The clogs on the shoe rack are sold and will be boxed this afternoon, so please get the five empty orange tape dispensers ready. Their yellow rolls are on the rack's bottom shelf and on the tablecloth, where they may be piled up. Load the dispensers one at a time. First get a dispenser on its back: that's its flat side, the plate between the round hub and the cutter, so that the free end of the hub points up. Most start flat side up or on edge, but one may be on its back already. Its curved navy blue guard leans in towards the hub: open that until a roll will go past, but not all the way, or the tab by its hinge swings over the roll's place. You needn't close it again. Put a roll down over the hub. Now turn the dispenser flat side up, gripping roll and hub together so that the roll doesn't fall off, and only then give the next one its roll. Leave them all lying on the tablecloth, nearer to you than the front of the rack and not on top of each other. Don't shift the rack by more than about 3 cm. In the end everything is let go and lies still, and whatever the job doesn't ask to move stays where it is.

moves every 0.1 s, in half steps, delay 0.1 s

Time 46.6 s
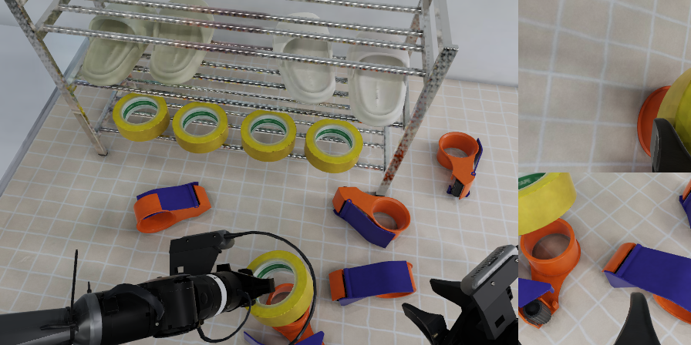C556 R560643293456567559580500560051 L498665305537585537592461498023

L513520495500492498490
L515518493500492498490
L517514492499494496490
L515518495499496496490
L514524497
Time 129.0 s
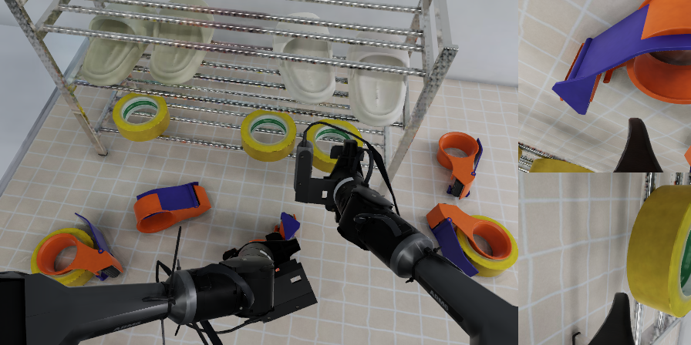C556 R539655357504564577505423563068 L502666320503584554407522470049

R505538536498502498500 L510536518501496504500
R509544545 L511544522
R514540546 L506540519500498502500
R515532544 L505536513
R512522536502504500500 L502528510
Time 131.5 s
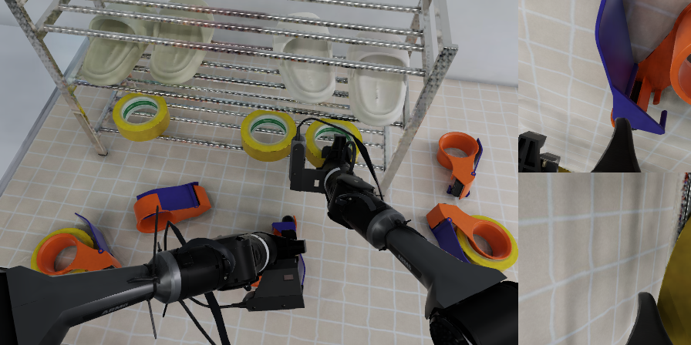C556 R539667370505564577504423564043 L506664323526586543405532494052

R507480507 L456468505471458459500
R505480505 L456470505471458457500
R505482505 L458470505471456457500
R505482503 L458468505471456457500
R505484503 L456470505471456457500
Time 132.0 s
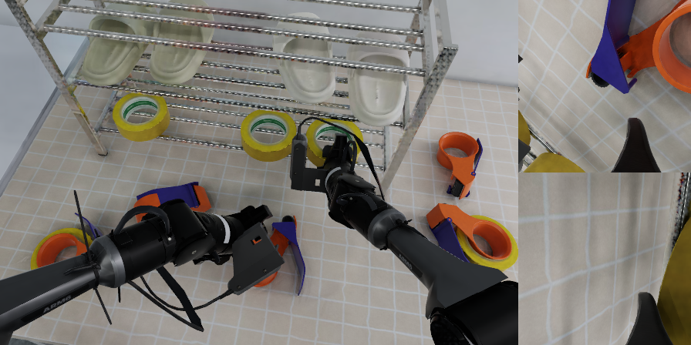C556 R539667370505563577504423563043 L497657324538586535425550457051

R503484504 L456470505471456457500
R503484504 L456468505471456457500
R503486483500502498490 L458468505471456459500
R503488467496504499490 L458470503469456459500
R498468439500502498490 L456470503469456459500
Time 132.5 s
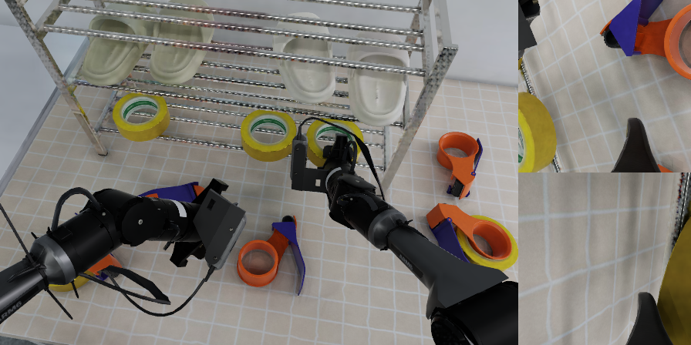C556 R540667369505564577504423564043 L488650326552579533460556428051

R488446421 L456470503469456457500
R466446397504494491490 L458470505469456457500
R451454383503488483490 L458470505469454457500
R432474379503478473490 L458468503469454457500
R423486383503472465490 L458468503468454455500
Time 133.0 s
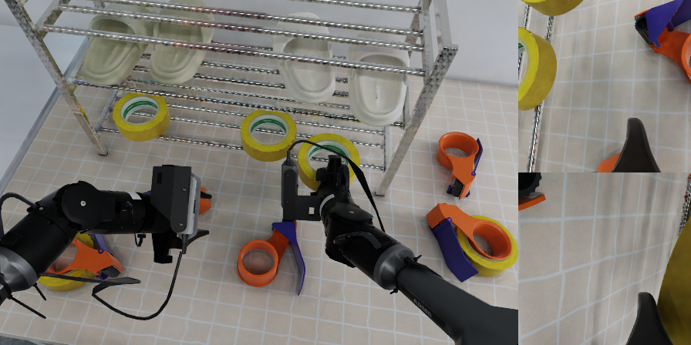C556 R531660348503564577494423564043 L479643328562569536501545411051

R418492388504468460490 L458468503468454455500
R416494391504466458490 L458468505468456455500
R417496395503466456490 L458470505466456456500
R419496396503466456490 L458470505466456456500
R437496411503472463490 L465474501472462463500
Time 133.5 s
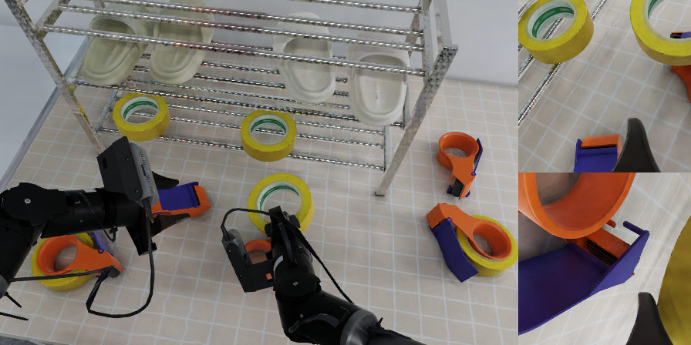C556 R509661325498563578457429556043 L469636330568558545541521411051

R452498426502480469490 L471478500477468468500
R471498449503486475490 L482486500483478475500
R483498465502492479490 L485492499486482480500
R491498477503496485490 L491494498489488486500
R497496484501498487490 L493496497492490489500
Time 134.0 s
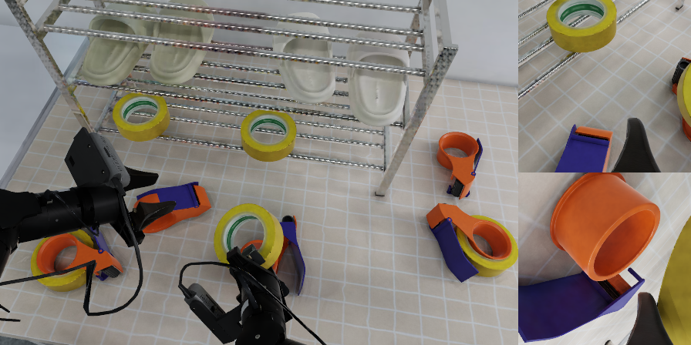C556 R501661314496563577441436549043 L465632331569553549556505417051

R502496491502500491490 L495500497494494493500
R507494496503502493490 L497500496497496495500
R508496500503504493490 L499502496497496496500
R510496500503504493490 L501502496
R510496500503504493490 L499504496
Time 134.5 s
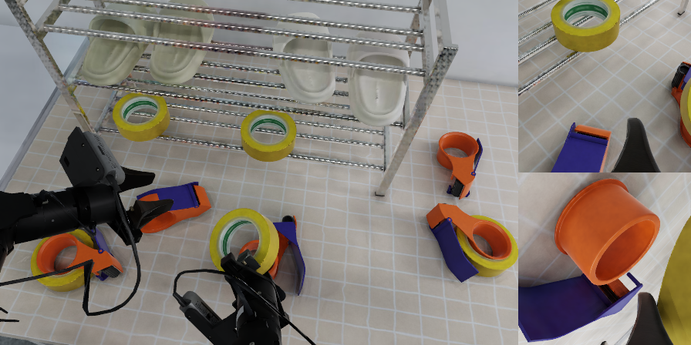C556 R499661312496563577439437548043 L464631331569552550558502418051

R508494500503504495490 L498504498
R508494500503504495490 L498504498
R508496500503504495490 L500504498
R509496502503504495490 L500504498
R511496502503504495490 L500504498
R511494502503504495490 L498504498
R511494502503504495490 L498504498
R509496502501504496490
R509494502503504495490
R511494502503504495490
R508506498501506496490
R507518496499508496490
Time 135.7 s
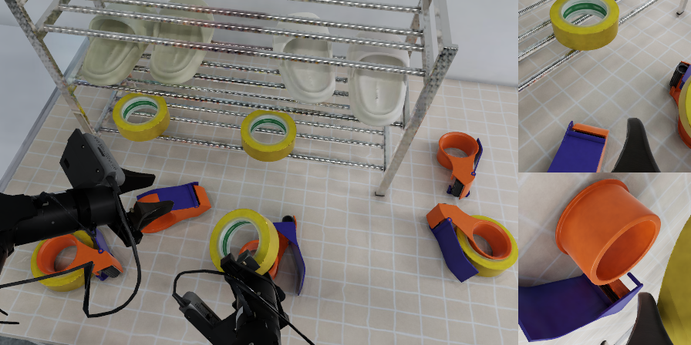C556 R499662312496564577439437548043 L464632330569552550558501419051

R507530494497512496490
R507536493495514497490
R507538494497510496490
R507536496501506496490
R510528500504504497490
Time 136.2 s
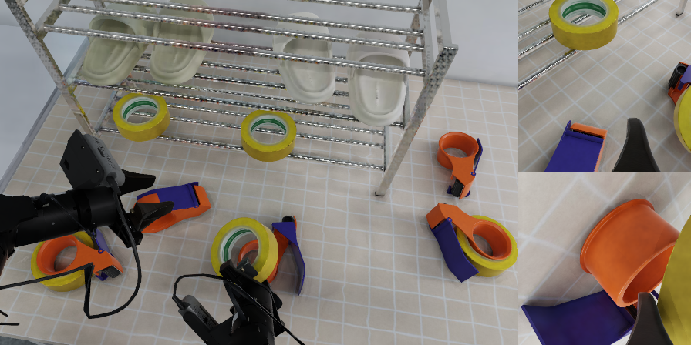C556 R499669311500566575441439553043 L464632330569552550558500419051

R510524500
R513514501
R517506505
R522500506
R526498505
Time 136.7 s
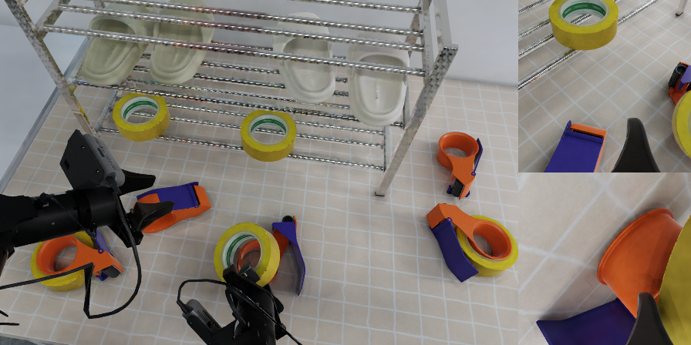C556 R500673310499566575440439553043 L464632330569552550558500419051

R526496507502506502490
R526492509503508504490
R522492508504512511490
R520496508503518516490
R518502507503524524490
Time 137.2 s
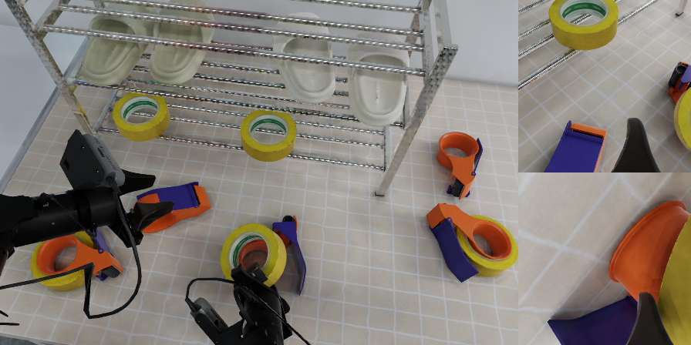C556 R503674311499566575446437555043 L464632330569552550558500419051

R518508507501528526490
R513510505502532530490
R511512504503532532490
R511512504502532530490
R509514502502532530490
